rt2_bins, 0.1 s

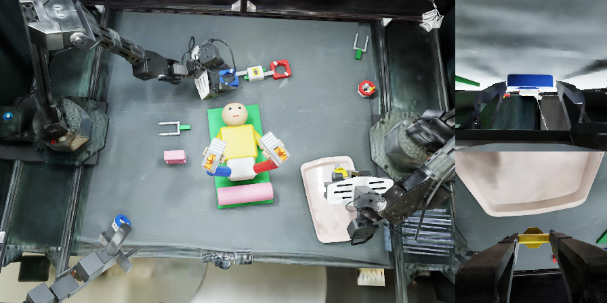R -103 -264 87, 48 11 -87, -13 99 6, 29. L 195 33 14, 23 -84 -49, 96 27 -1, 70. Camera -292 25 909, 28 0 -96, 5 -100 1

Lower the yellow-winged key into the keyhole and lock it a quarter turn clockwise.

0 131 129 134 131 139 121 255 128 128 128 128 127 128 1
